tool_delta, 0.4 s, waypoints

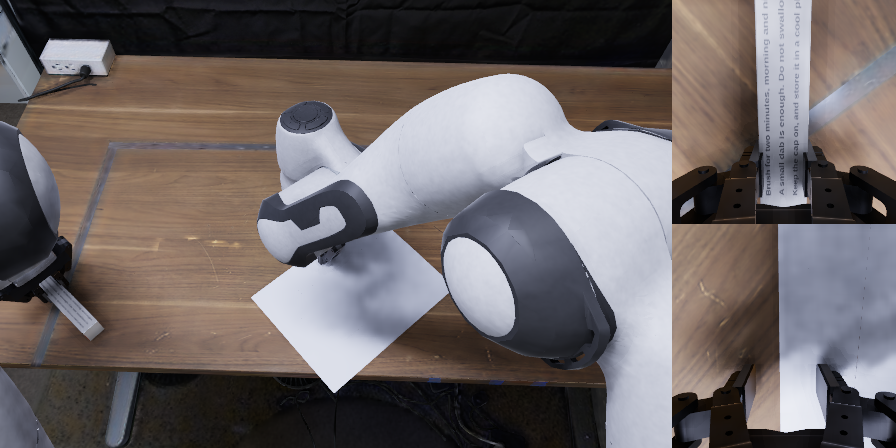R -37 854 504, 0 100 -1, 66 -1 -75, 40. L -478 846 420, 0 100 0, -66 0 -75, 22. Camera 873, 0 84 54, 100 0 0

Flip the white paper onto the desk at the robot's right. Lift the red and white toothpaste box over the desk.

R500500500500500500460 L500500500500500500478
